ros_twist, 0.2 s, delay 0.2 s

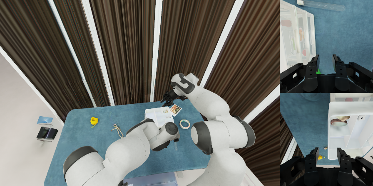R 599 -114 296, -7 60 -79, -99 -13 -2, 40. L 333 -73 195, 24 4 -97, -96 -13 -25, 29. Camera -70 67 1103, 70 1 -71, -1 -100 -2

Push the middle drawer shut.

right_twist: {linear: {x: 0.002, y: -0.015, z: 0.024}, angular: {x: 0.00, y: 0.00, z: 0.00}}
right_gripper: {position: 0.040}
left_twist: {linear: {x: -0.001, y: -0.002, z: -0.002}, angular: {x: 0.00, y: 0.00, z: 0.00}}
left_gripper: {position: 0.029}
